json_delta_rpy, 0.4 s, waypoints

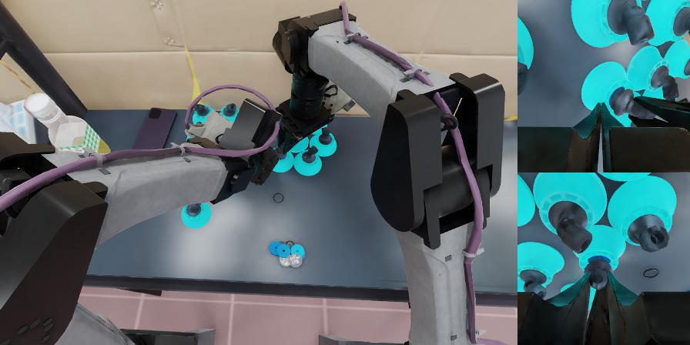R 400 -24 56, -2 -1 -100, -82 -57 2, 16. L 371 9 37, 62 -11 -78, 63 -53 57, 0. Camera 71 8 578, 45 4 -89, 4 -100 -2

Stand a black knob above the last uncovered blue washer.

{"right": {"position": {"x": 3.8, "y": -5.0, "z": -4.3}, "rotation": {"roll": 0.0, "pitch": 0.2, "yaw": -0.5}, "grip": 0.11}}
